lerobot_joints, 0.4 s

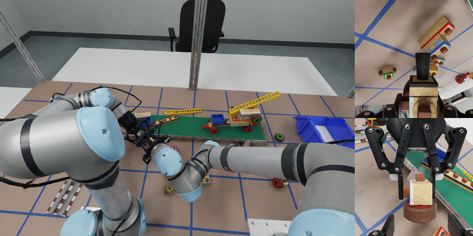R joints 144 -73 116 -174 -110 -8, 351 183 192, 64 29 -71, 68 -65 34, 68. L joints -70 -96 -112 -105 58 -6, 387 219 175, -37 -70 -61, 70 -64 31, 43. Camera -110 57 897, 67 3 -74, 6 -100 1
{"right_j1.pos": 144.5, "right_j2.pos": -72.8, "right_j3.pos": 115.9, "right_j4.pos": -174.4, "right_j5.pos": -110.2, "right_j6.pos": -7.6, "right_grip.pos": 78, "left_j1.pos": -69.9, "left_j2.pos": -96.0, "left_j3.pos": -111.9, "left_j4.pos": -104.6, "left_j5.pos": 58.3, "left_j6.pos": -6.5, "left_grip.pos": 49}

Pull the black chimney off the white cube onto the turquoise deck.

{"right_j1.pos": 144.0, "right_j2.pos": -74.2, "right_j3.pos": 115.0, "right_j4.pos": -171.5, "right_j5.pos": -109.5, "right_j6.pos": -6.8, "right_grip.pos": 77, "left_j1.pos": -69.9, "left_j2.pos": -96.0, "left_j3.pos": -111.9, "left_j4.pos": -104.6, "left_j5.pos": 58.3, "left_j6.pos": -6.5, "left_grip.pos": 4}
